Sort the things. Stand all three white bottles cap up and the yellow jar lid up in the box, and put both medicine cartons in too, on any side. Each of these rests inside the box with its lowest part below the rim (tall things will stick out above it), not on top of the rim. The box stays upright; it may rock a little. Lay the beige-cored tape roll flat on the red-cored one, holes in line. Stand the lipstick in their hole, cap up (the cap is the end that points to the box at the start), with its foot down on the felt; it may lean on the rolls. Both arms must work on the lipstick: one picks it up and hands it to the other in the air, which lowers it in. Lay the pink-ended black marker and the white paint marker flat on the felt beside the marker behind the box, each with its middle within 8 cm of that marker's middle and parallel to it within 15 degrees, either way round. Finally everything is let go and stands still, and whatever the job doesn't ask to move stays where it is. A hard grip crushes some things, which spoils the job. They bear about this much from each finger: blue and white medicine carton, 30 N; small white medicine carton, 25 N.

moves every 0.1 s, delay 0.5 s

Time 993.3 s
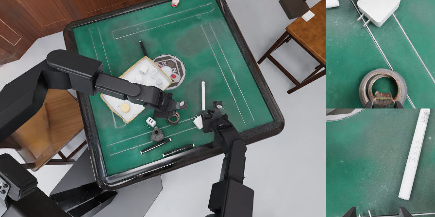C575 R545709305470567568595517526031e546639208 L513703301549587489480500402017e417645331

L500502499
hold
hold
hold
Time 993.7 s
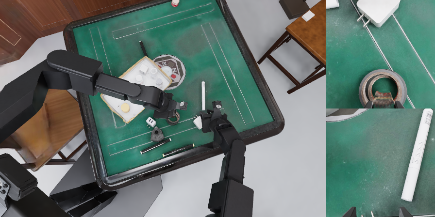C575 R545709305469567568595517526031e546639208 L513703301549587489479500402017e418645331

hold
R504502504496504497500 L501503500
R506504509492508494500 L501506500
R501500512491508493500 L500508500
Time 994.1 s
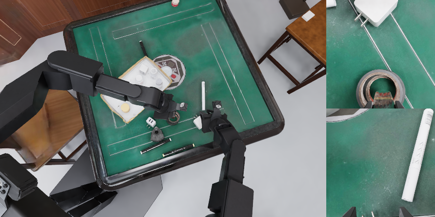C575 R545709305469567568595517526031e546639208 L513704300549587489479500402017e418646331

R498496515491508492500 L500508500
R494495518491508492500 L501507501
R491497517491507493500 L500507501
R493501517494505494500 L499508500
R498505516496504495500 L499509500
R498509513497501497500 L500508500
